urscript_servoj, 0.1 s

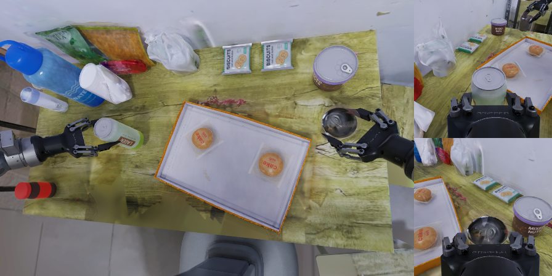R joints -66 11 0 95 51 -4 -32, 454 -329 113, 53 58 -62, 74 -68 0, 74. L joints -1 -6 74 -98 -57 -6 37, 433 242 145, 35 -74 -57, -90 -43 1, 64. Camera 310 -203 719, 17 28 -94, 5 -96 -28
servoj([-1.1525, 0.1970, -0.0077, 1.6579, 0.8936, -0.0775, -0.5562]) # right
rq_move(69) # right
servoj([-0.0191, -0.1098, 1.2930, -1.7053, -0.9964, -0.1020, 0.6407]) # left
rq_move(95) # left

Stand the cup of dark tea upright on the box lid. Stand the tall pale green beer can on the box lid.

servoj([-1.1691, 0.1532, 0.0139, 1.8507, 0.9573, -0.1686, -0.4112]) # right
rq_move(171) # right
servoj([-0.0331, -0.0744, 1.2826, -1.8769, -0.9841, -0.0315, 0.5608]) # left
rq_move(197) # left
